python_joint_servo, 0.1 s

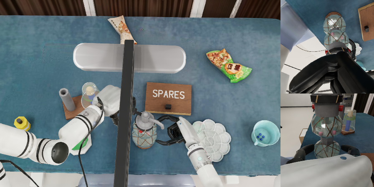R joints 24 -95 11 -97 -67 61 7, 362 -82 106, 8 96 -27, 100 -8 0, 66, tips -1 88 132, -12 145 148, -18 70 92, -34 75 80, -51 77 69. L joints -92 -50 -5 -129 8 47 29, 361 22 259, -24 -44 -87, 88 -48 0, 47, tips 0 92 125, 16 133 147, 20 69 88, 37 74 78, 53 77 69. Camera 7 -18 1209, 42 0 -91, 0 -100 0
right.servo_j([0.427, -1.663, 0.200, -1.699, -1.163, 1.059, 0.129])
right.gripper.move(0.066)
right.move_thumb(-0.001, 0.088, 0.132)
right.move_index(-0.012, 0.145, 0.148)
right.move_middle(-0.018, 0.070, 0.092)
right.move_ring(-0.034, 0.075, 0.080)
right.move_little(-0.051, 0.077, 0.069)
left.servo_j([-1.605, -0.868, -0.092, -2.255, 0.139, 0.829, 0.502])
left.gripper.move(0.047)
left.move_thumb(0.000, 0.092, 0.125)
left.move_index(0.016, 0.133, 0.147)
left.move_middle(0.020, 0.069, 0.088)
left.move_ring(0.037, 0.074, 0.078)
left.move_little(0.053, 0.077, 0.069)

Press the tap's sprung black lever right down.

right.gripper.move(0.063)
left.servo_j([-1.591, -0.898, -0.087, -2.252, 0.156, 0.849, 0.504])
left.gripper.move(0.045)
left.move_index(0.016, 0.134, 0.147)
